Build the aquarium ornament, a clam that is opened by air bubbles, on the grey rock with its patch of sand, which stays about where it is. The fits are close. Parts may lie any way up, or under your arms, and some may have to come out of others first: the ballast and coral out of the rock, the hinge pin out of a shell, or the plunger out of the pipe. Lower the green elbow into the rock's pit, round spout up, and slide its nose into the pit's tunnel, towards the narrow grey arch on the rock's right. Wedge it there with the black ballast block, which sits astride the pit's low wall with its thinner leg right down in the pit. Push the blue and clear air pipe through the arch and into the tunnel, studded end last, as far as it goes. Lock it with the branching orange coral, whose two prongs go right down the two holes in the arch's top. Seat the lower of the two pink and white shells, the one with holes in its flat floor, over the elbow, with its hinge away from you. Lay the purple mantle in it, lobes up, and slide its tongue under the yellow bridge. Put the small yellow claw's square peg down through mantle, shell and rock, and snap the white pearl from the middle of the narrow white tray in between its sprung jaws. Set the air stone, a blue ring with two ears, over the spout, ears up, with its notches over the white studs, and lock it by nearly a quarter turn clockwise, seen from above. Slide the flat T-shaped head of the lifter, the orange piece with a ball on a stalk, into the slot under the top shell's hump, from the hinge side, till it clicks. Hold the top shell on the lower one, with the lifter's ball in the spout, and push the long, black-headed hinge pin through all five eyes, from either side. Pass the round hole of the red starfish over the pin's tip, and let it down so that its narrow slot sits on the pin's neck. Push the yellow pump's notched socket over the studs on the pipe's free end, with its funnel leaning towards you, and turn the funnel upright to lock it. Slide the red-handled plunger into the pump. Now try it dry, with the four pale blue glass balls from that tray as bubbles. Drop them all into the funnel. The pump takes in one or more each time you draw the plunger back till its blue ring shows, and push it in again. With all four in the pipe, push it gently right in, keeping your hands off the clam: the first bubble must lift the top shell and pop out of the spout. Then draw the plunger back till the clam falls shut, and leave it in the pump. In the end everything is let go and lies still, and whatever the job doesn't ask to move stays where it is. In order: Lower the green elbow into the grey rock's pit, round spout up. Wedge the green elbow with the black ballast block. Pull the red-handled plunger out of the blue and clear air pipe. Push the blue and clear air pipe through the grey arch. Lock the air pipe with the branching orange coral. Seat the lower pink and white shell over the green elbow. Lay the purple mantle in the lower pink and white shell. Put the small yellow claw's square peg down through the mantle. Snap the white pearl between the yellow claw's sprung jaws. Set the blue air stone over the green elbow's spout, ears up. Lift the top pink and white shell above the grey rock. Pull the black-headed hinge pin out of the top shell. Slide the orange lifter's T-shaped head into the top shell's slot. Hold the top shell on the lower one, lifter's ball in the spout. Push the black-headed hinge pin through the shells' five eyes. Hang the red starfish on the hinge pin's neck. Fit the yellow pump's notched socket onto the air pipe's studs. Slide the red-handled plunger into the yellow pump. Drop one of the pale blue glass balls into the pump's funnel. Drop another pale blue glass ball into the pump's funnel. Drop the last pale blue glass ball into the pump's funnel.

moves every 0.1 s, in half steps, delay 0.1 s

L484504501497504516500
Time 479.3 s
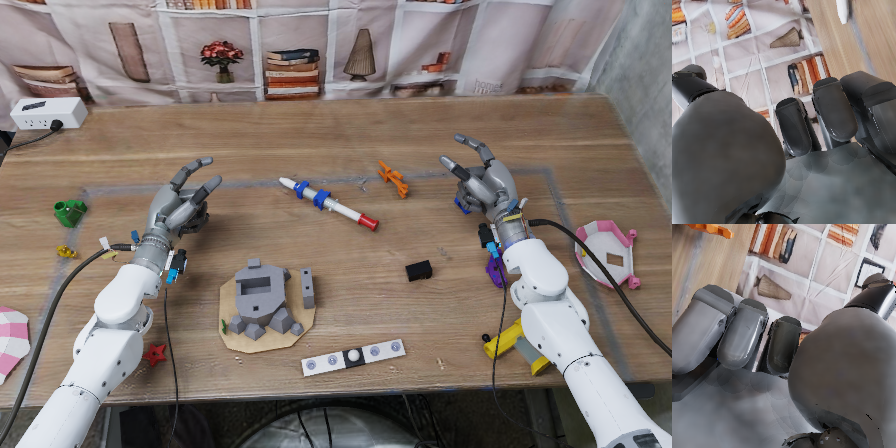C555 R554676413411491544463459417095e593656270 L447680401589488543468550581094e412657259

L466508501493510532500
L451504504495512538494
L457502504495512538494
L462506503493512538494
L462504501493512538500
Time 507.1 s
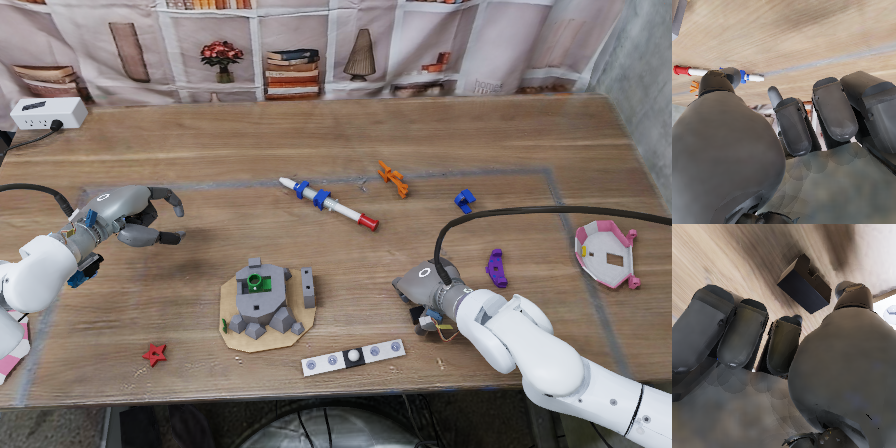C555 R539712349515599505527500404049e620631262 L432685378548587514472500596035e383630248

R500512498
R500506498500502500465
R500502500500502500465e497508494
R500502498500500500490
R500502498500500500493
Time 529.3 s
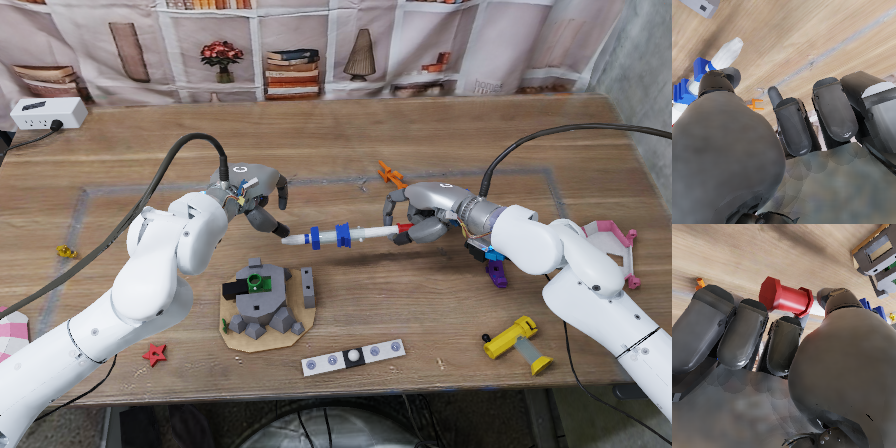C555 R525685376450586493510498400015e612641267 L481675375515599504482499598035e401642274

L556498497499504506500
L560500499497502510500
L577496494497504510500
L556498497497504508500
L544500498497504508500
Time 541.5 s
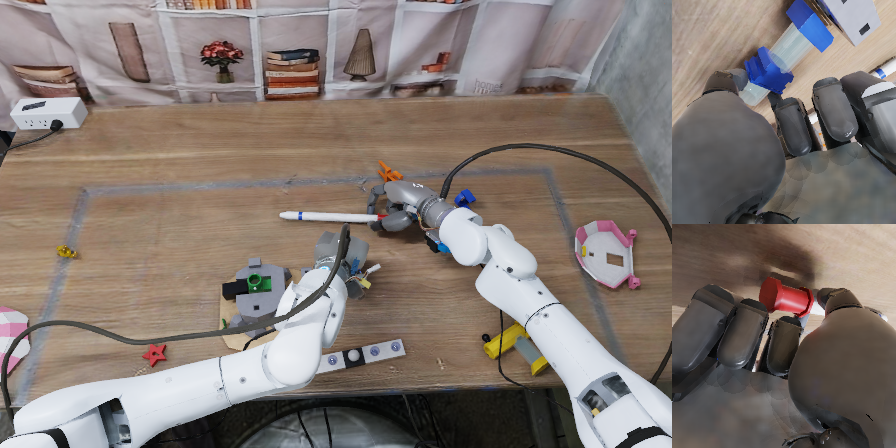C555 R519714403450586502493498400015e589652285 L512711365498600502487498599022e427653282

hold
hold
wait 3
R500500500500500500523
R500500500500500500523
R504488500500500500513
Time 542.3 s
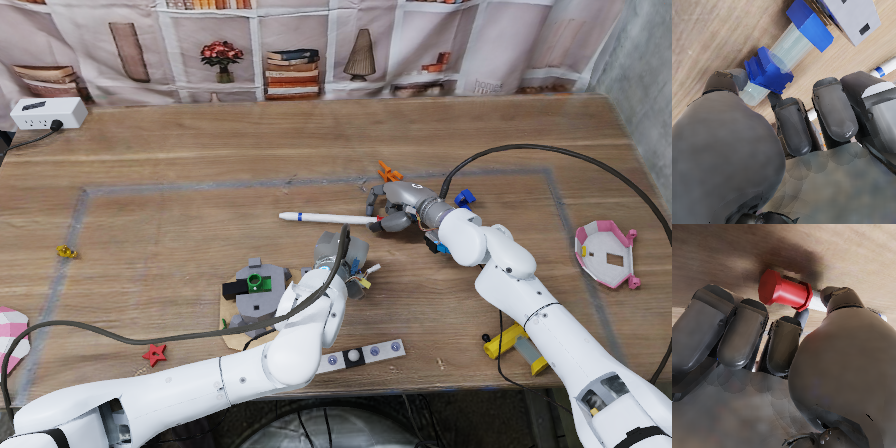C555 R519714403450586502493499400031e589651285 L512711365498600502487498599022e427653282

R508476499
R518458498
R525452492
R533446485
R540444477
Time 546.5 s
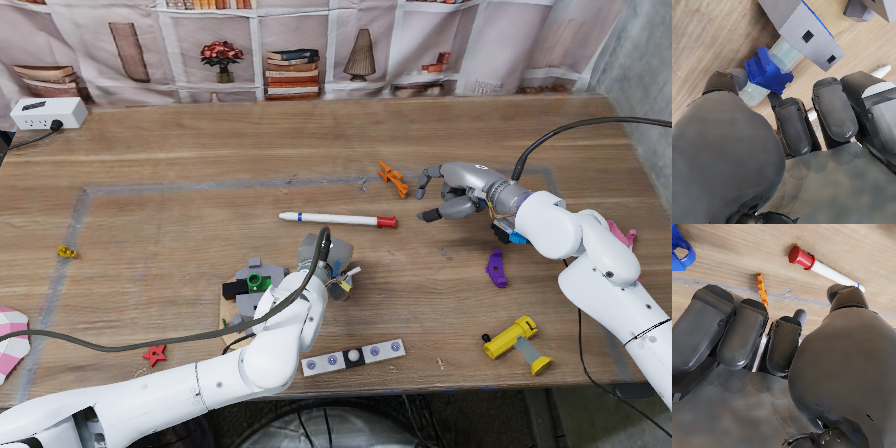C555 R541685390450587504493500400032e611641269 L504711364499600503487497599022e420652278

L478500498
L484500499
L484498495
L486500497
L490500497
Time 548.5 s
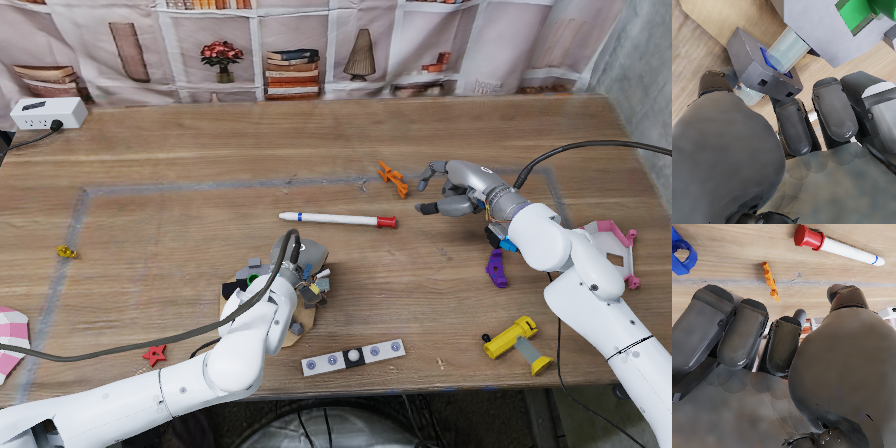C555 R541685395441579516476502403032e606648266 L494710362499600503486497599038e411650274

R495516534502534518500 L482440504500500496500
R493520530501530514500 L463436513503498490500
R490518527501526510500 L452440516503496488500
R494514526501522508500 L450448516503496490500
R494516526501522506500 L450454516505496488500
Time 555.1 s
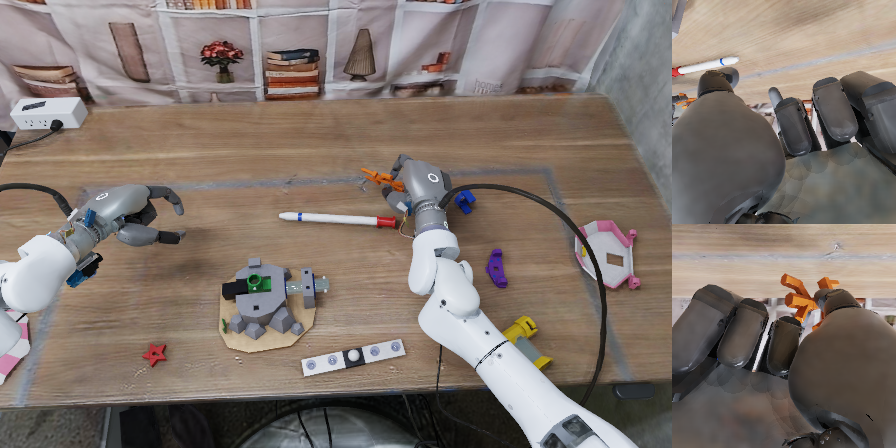C555 R527697413466578553452534419010e581660275 L432685378548586514473500596038e382629248

R467476463510470475500
R467476465512470475500
R467478465512468475500
R469480463512470475500
R471478465512470473500
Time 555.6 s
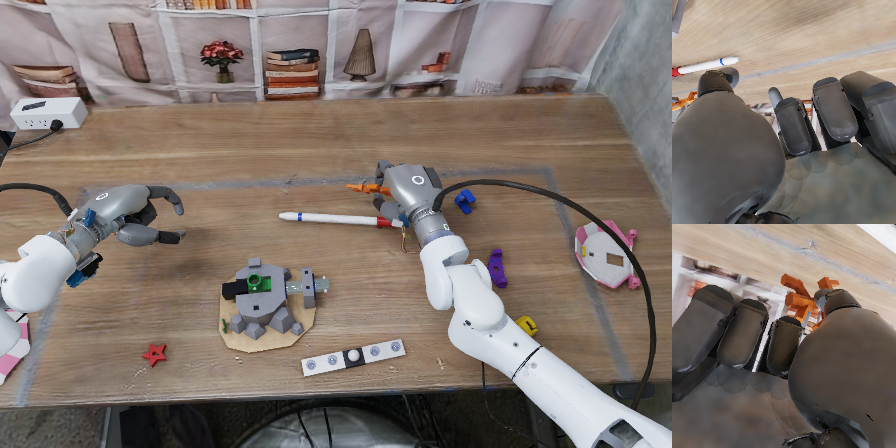C555 R521692404471580552483550415010e594654274 L432685378548586514473500596038e382629248

R467478467512470473500
R469478467512470475500
R469478467512470475500
R471480467512470475500
R471480467512470475500
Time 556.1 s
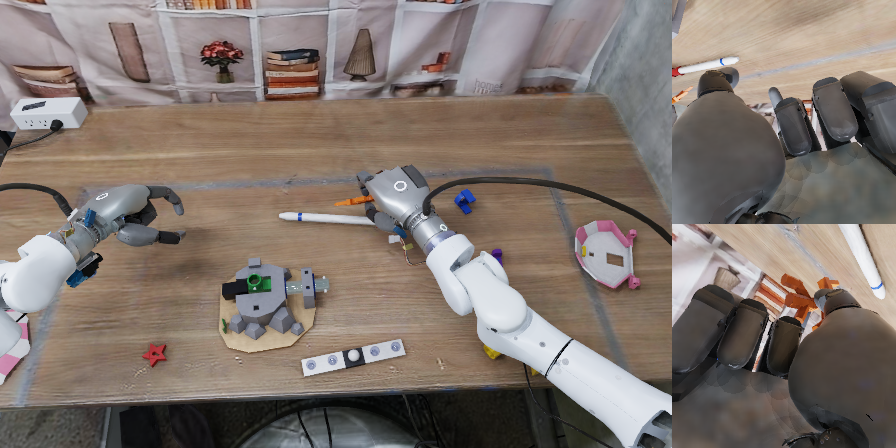C555 R514688395477581554521558421010e604646276 L432685378548586514473500596038e382629248

R471482467512470473500
R471484467512470475500
R471484467512470475500
R473486468512470475500
R471484467512470475500
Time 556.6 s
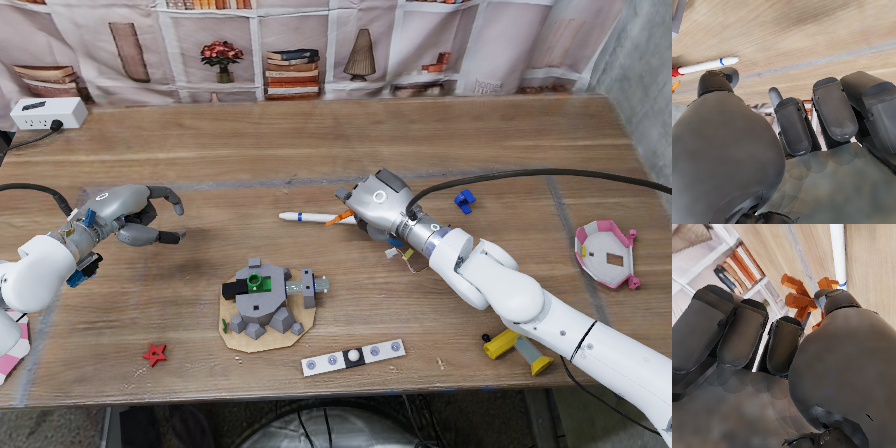C555 R509687387482581556551556435010e609639279 L432685378548586514473500596038e382629248

R471486467512470473500
R471488467514470475500
R473488468514470475500
R473490468512470475500
R472490470512470475500
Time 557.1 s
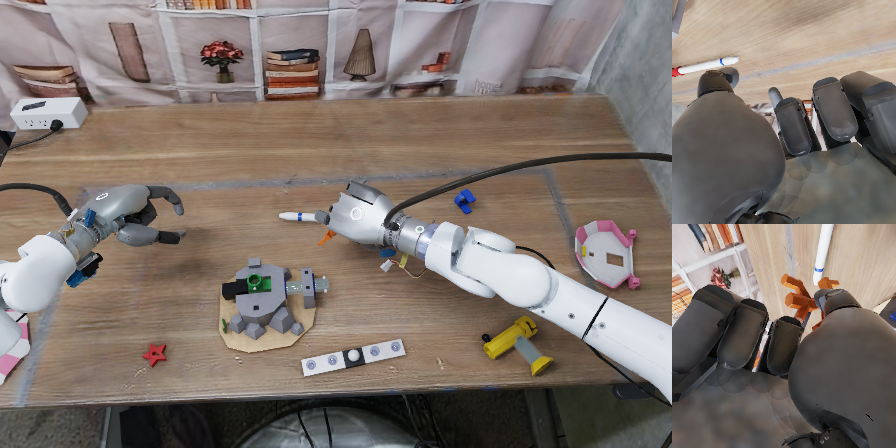C555 R503686378486579560577547457010e612632283 L432685378548586514473500596038e382629248

R472490470512470473500
R473492468512470473500
R471490467512470475500
R471494467512470475500
R470496469512470475500
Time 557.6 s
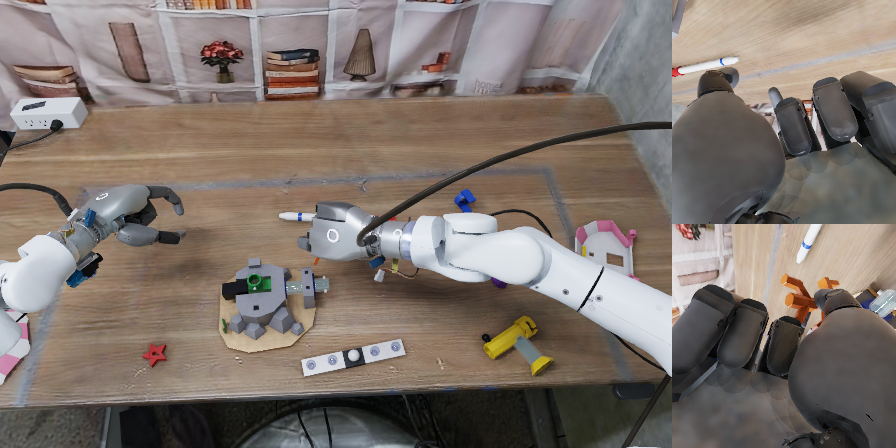C555 R497686369488576564594529483010e610628290 L432685378548586514473500596038e382629248

R472496470512472477500
R476496474510476481500
R480498480509482485500
R483500487507486487500
R487502485505488488500
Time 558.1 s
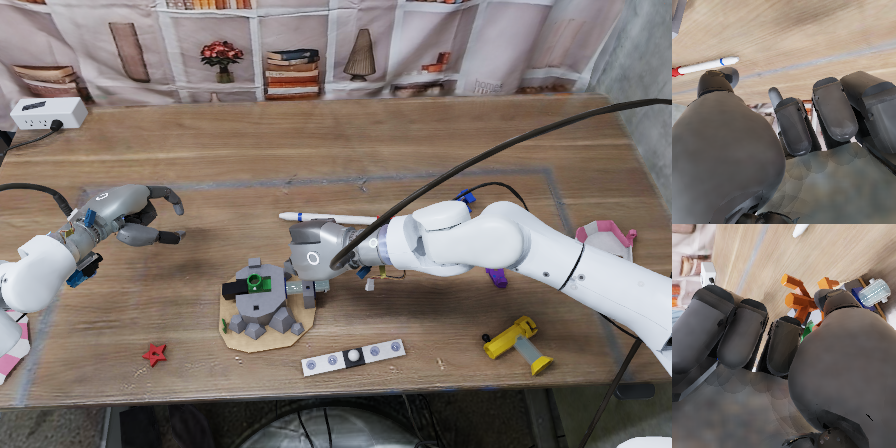C555 R492686363489573567599512504010e607626297 L432685378548586514473500596038e382629248

R489500489505488490500
R489500491505488492500
R489500491505488492500
R491502491505490492500
R492500495504494496500
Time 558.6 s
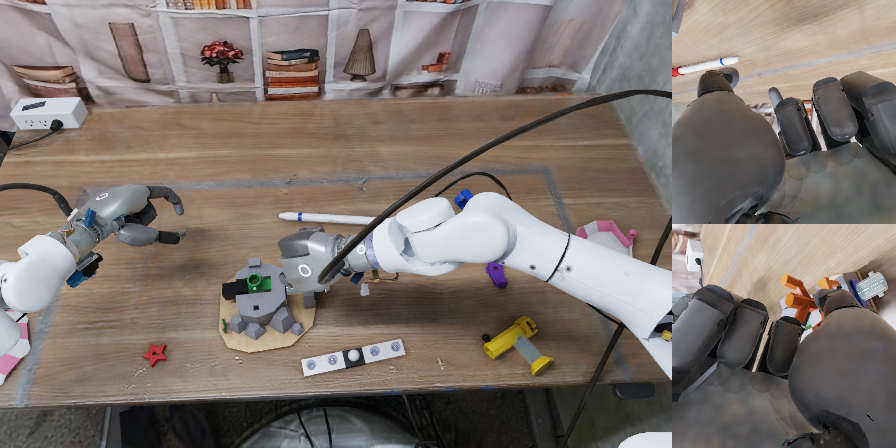C555 R490688360488572569599503514010e604625300 L432685378548586514473500596038e382629248

R496498498
R498496500
R498496502
R498498502
R498498502
hold
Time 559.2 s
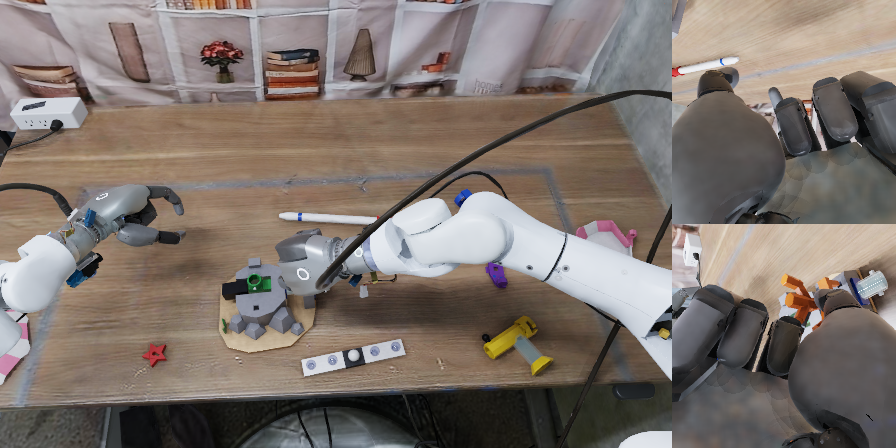C555 R490688359488571569599502515010e604625301 L432685378548586514473500596038e382629248

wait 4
R498502498500500498500
R496504498
R498504498
R500504498
hold
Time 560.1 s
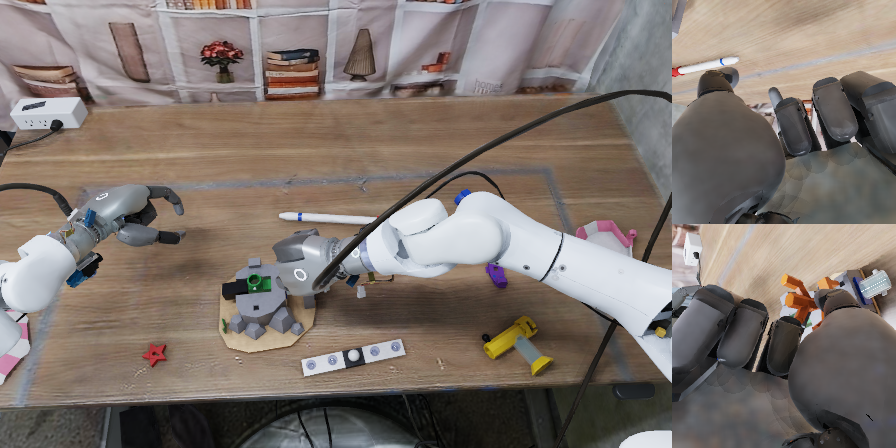C555 R489688359488571570599502516010e603626301 L432685378548586514473500596038e382629248

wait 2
R502508500
R504512498
R502516498
R500518498
R502512498
R500506498
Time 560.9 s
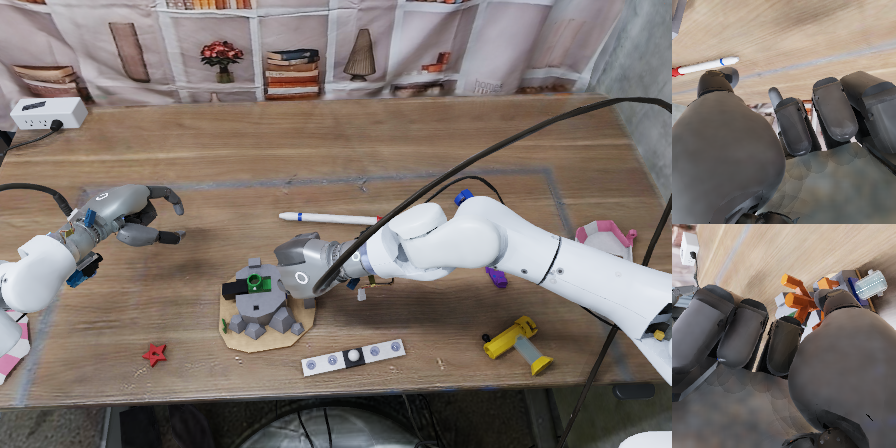C555 R489690359488571570599501516010e603626301 L432685378548586514473500596038e382629248

hold
hold
R502510500
R502518500
R502518498
R500516498
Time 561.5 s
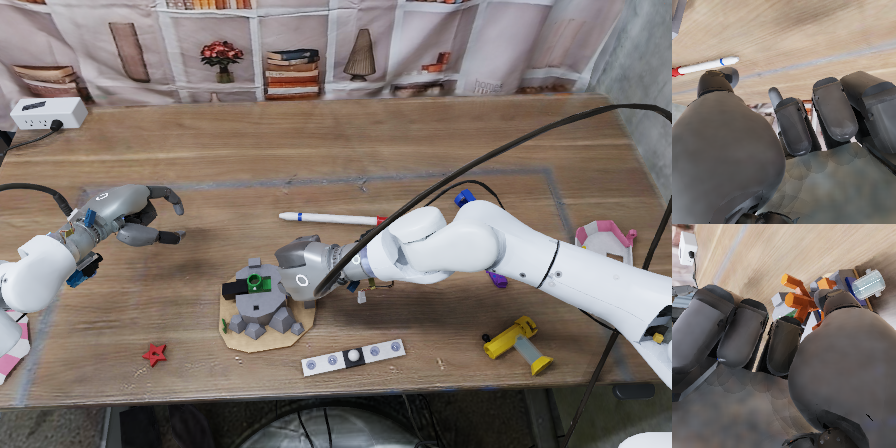C555 R489692359488571570599501516010e603627300 L432685378548586514473500596038e382629248

R500516500
R500514498
R500514498
R500514500
R500510498
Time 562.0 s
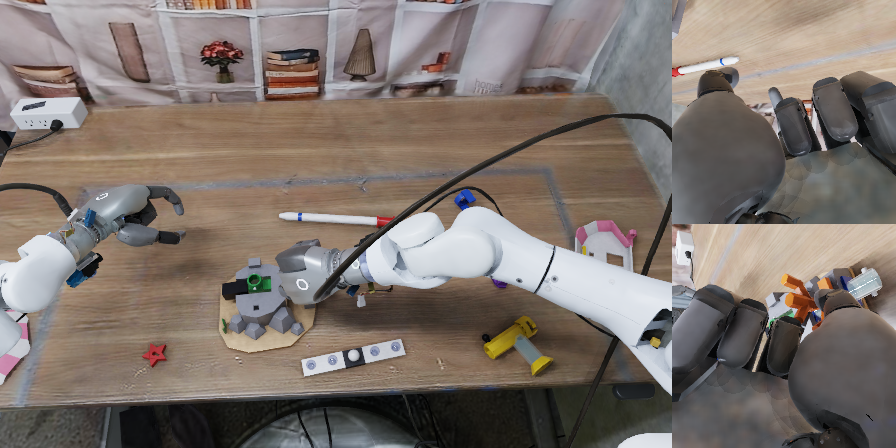C555 R489696359488571570599501516010e602628300 L432685378548586514473500596038e382629248

R500504498
hold
hold
R500502500500498500521
R500502500500498500521
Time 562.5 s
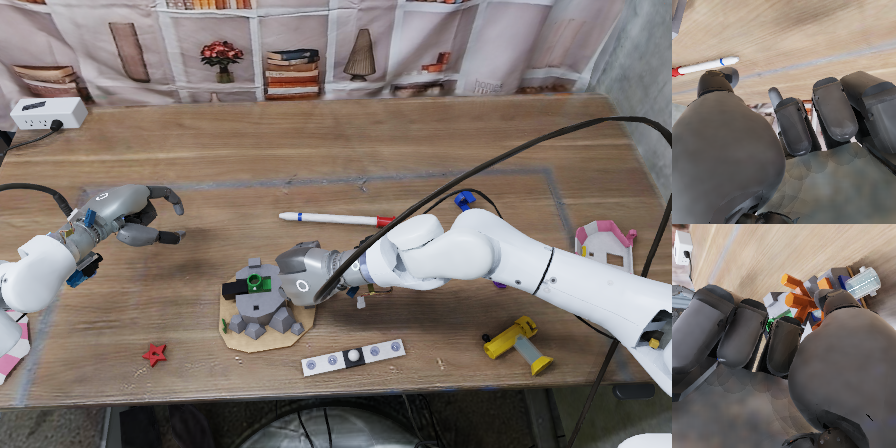C555 R489696359488571570599501516012e602628300 L432685378548586514473500596038e382629248

R502502500498500500513
hold
hold
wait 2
R501488490
R502476478
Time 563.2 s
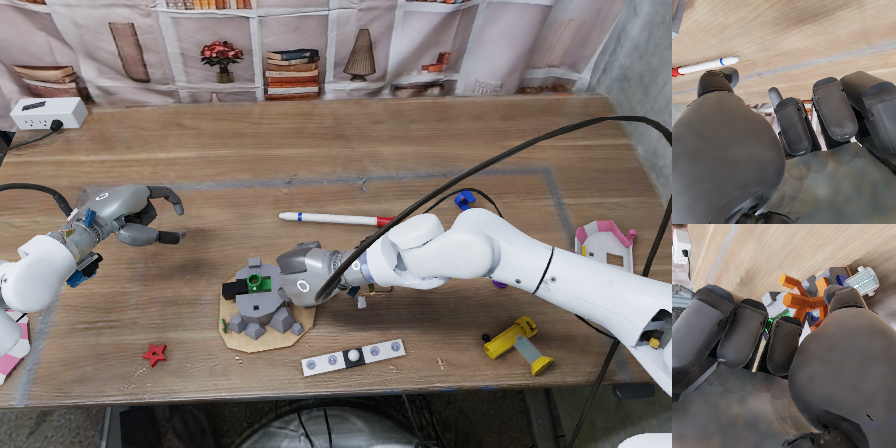C555 R490696358488571569599501516026e603627299 L432685378548586514473500596038e382629248

R512454475502502500500
R520440478502506500500
R537422493502512498500
R550410506502516498500
R568406524502522498500
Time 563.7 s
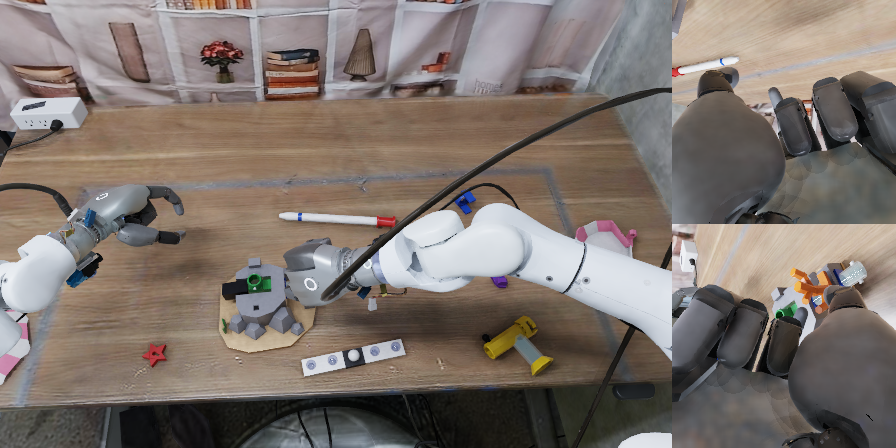C555 R497682354495572569600500507026e610620296 L432685378548586514473500596038e382629248

R578410527502526500500
R586418531504530500500
R588424532504532498500e540452457
R578440527502528498500e529464462
R566454524502524500500
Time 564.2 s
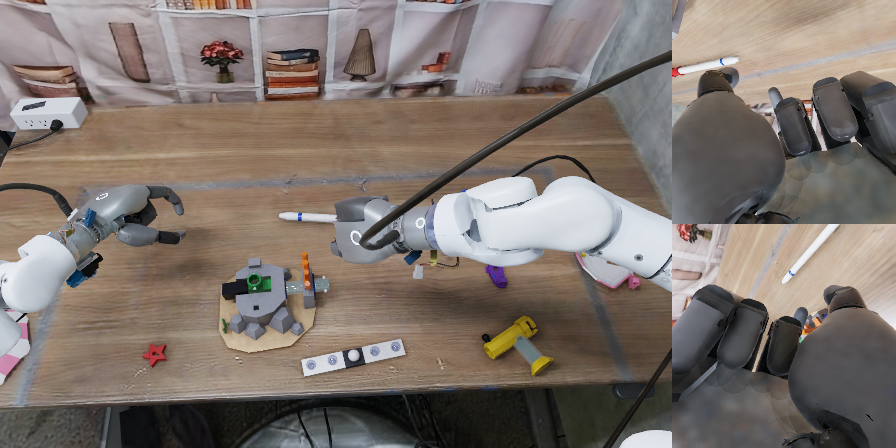C555 R516664360511572568599499484026e620608289 L432685378548586514473500596038e382629248

R563462519500522498500
R541476512500514498500
R543476516502514500500
R555476515500520500500
R566472522500524498500e513478469
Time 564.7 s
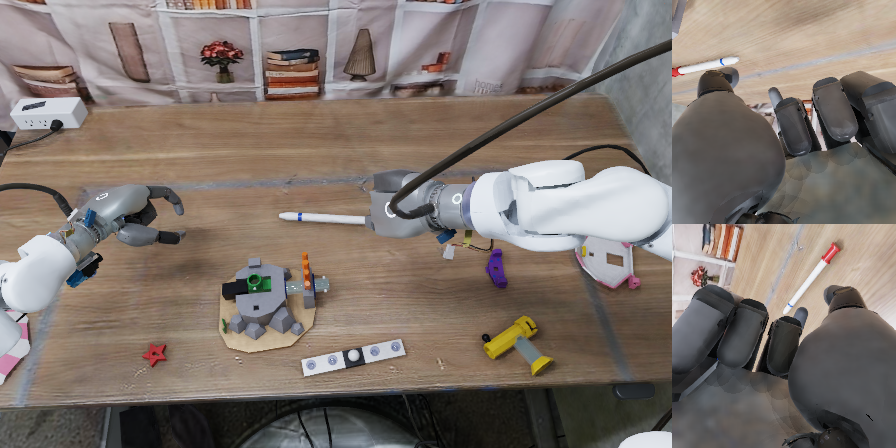C555 R530657364523572565595499468026e624601282 L432685378548586514473500596038e382629248

R543482514500516498500e506494480
R547484516500516500500
R561486515498522500500
R574482522500526498500
R549488514500516500500
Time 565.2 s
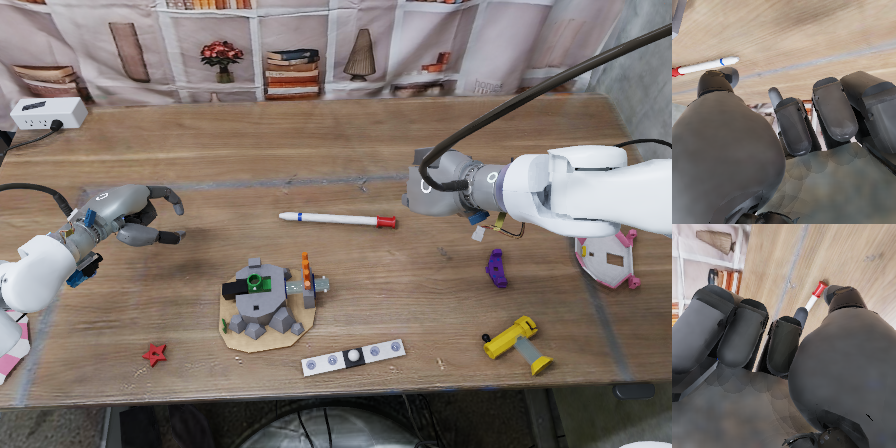C555 R544652368535573559587497451026e627597276 L432685378548586514473500596038e382629248

R551492516500516500500
R563496517500522498500
R575494520500526498500
R549496514500518500500e499528490
R549500514500518500505e499538494
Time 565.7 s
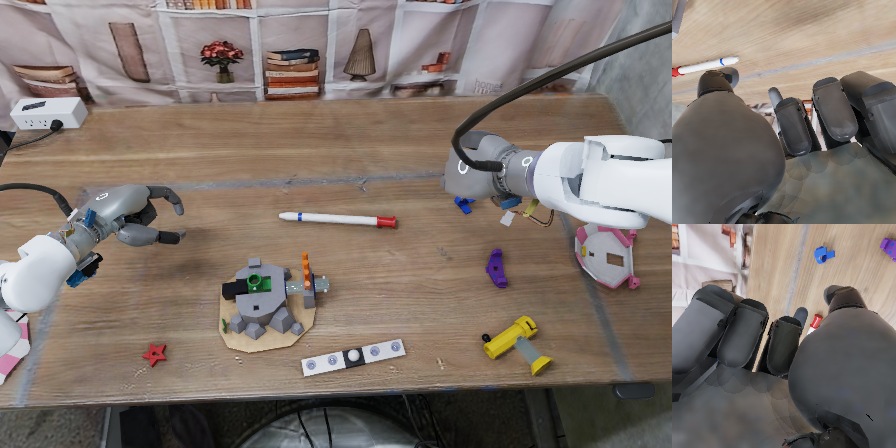C555 R559650373545572552578497437026e627599271 L432685378548586514473500596038e382629248

R559506515498522500505
R575504520498526498500
R551504516500518500500e494546499
R547510514500516500500e490562501
R555514515498520500500
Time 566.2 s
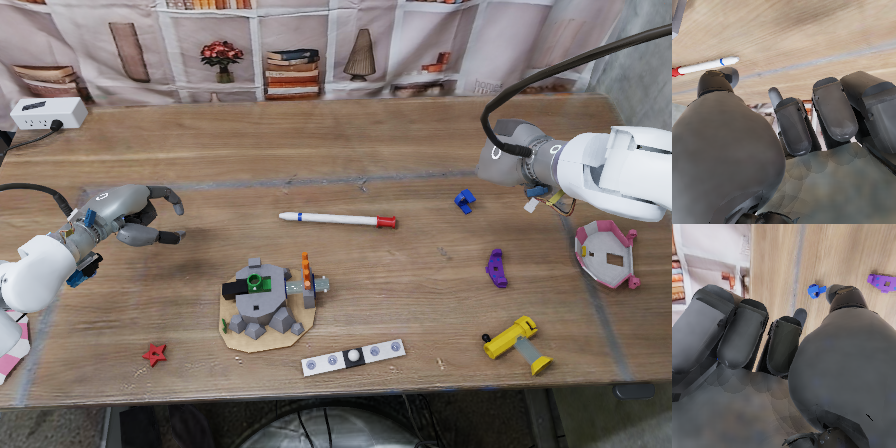C555 R573652377555572542565495424030e626609269 L432685378548586514473500596038e382629248

R570512522500524500500
R549512514500516500500e488544503
R547518512498518500500e484552505
R553520517498520500500
R569522520500524500500
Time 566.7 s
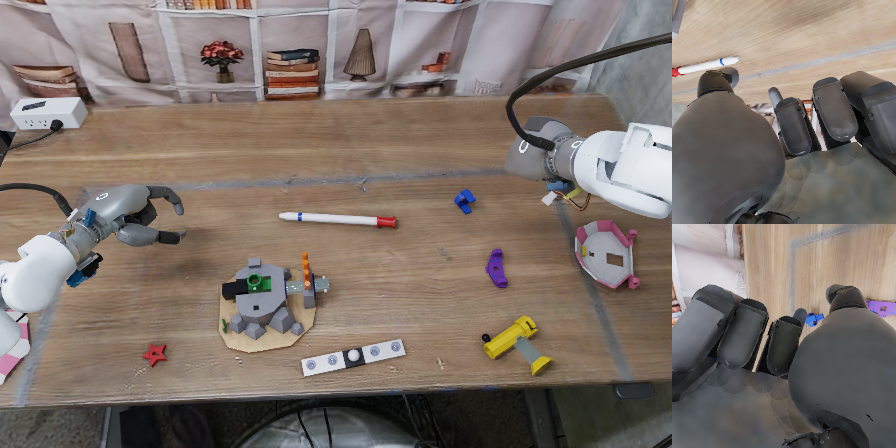C555 R588656381562572531550495414030e624619270 L432685378548586514473500596038e382629248

R545520512498516500500
R545526510498516500500e492524503
R553532515498520500500e490526503
R563538515498522500500
R543524512500516500500
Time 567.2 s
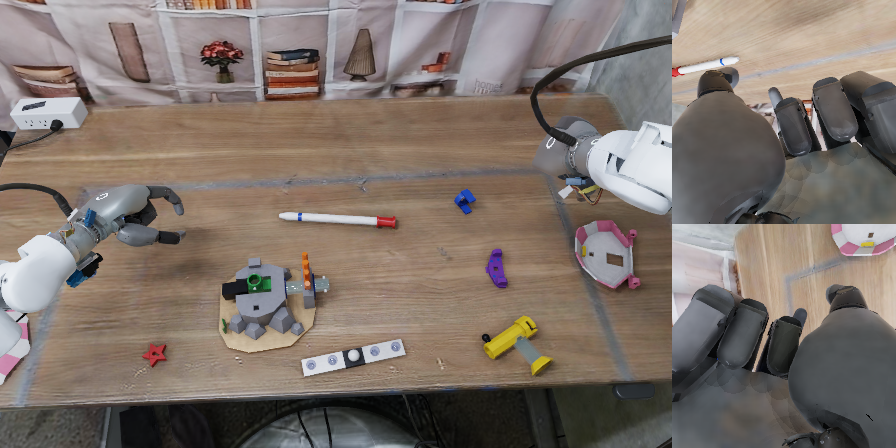C555 R600661385566572521537494407030e622623270 L432685378548586514473500596038e382629248

R539530509498514500500
R551538514498518500500
R561544515498522500500
R539532509498514500500
R537534509498514500500
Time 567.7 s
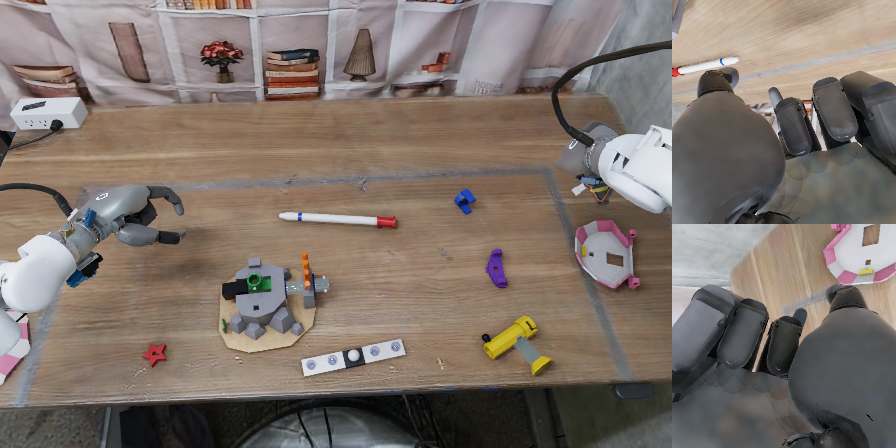C555 R613669388569572510522493403030e621625272 L432685378548586514473500596038e382629248

R547540514500516500500
R555550515498520500500
R535536509498514500500
R533536509500514500500
R545544514500516500500
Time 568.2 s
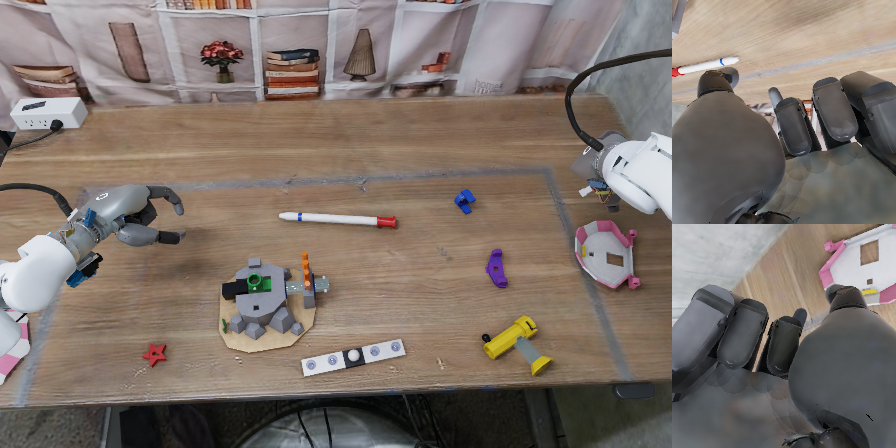C555 R623678391570571501509493401030e618628274 L432685378548586514473500596038e382629248

R551556512498518500500
R533538509498512500500
R531540509498512500500
R539548511500514500500
R543558510498516500500
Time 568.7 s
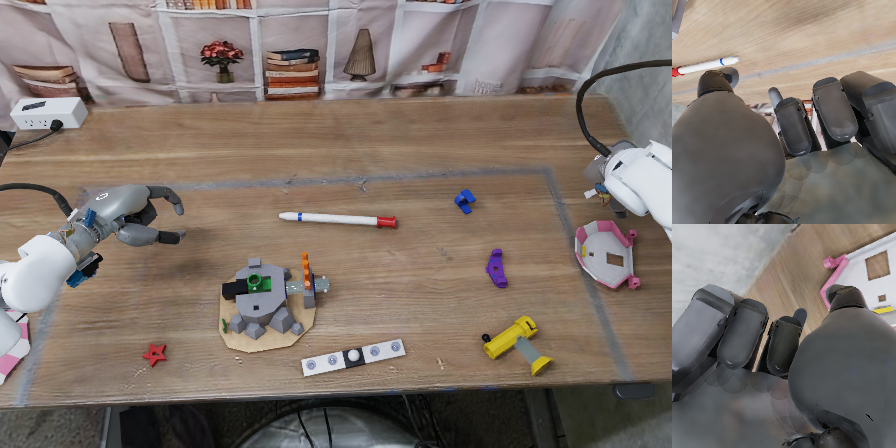C555 R634688394570571492497492400030e615631278 L432685378548586514473500596038e382629248

R532544505498510500500
R522536506500508500500
R522534506500508500500
R516536503498506500500
R516526503500506500500
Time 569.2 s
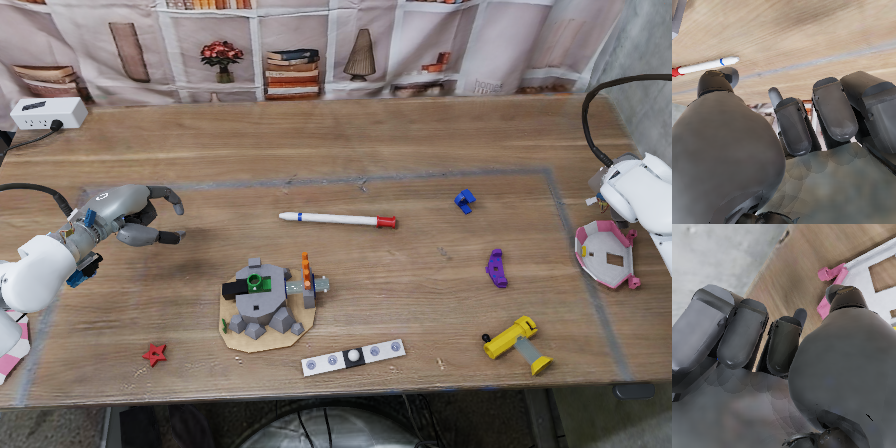C555 R640699396569571486488492401030e611634282 L432685378548586514473500596038e382629248

R512520503
R510518501500504500500
R510516501
R508514503
R508512503500504498500
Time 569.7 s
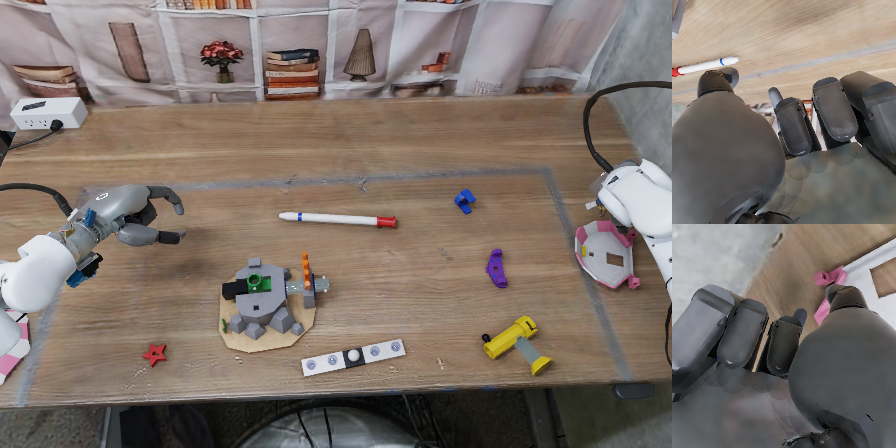C555 R643704397569571484485492401030e609635284 L432685378548586514473500596038e382629248

R508514503
R504510500
R504504498
hold
hold
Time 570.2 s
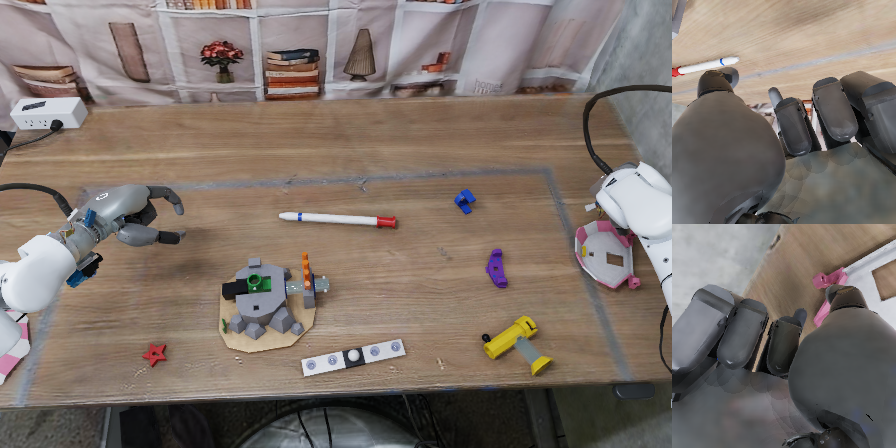C555 R644705397569570483484492402030e608636285 L432685378548586514473500596038e382629248

hold
R512512497
R521522494
R521522492
R517518491
R515516493
R515516493
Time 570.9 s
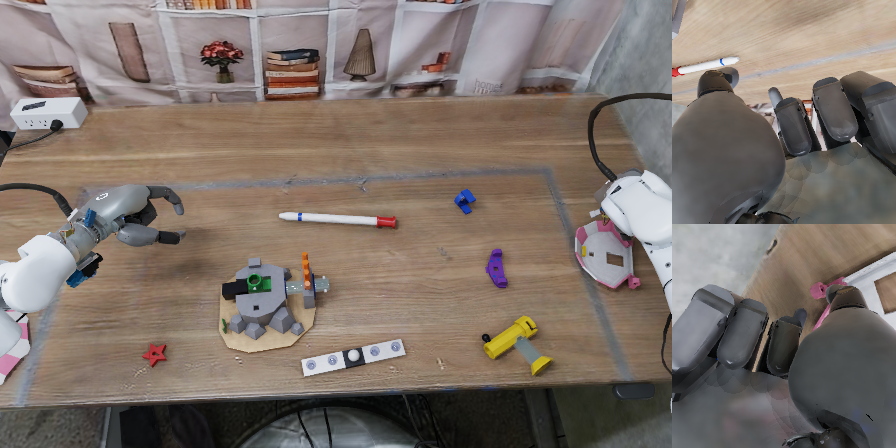C555 R648709396569570483484492402030e608636285 L432685378548586514473500596038e382629248

R510512495
R510510497
R510510497
R510512497
R508510497
